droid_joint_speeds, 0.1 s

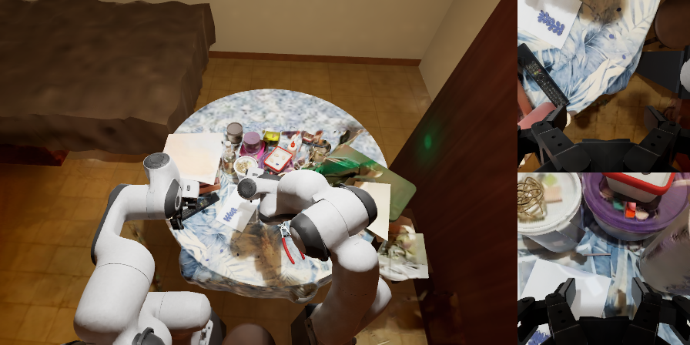R joints 32 19 -5 -129 -61 160 51, 537 -5 110, 48 -12 -87, -22 -98 2, 61. L joints 0 -40 1 -154 1 112 44, 324 273 297, -4 0 -100, -100 -1 4, 85. Camera -126 4 1250, 56 -1 -83, -2 -100 0

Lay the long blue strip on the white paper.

[0.42, 0.36, -0.36, 0.28, -1.34, -0.19, 1.46, 0.28, 0.00, 0.00, 0.00, 0.00, 0.00, 0.00, 0.00, 0.00]
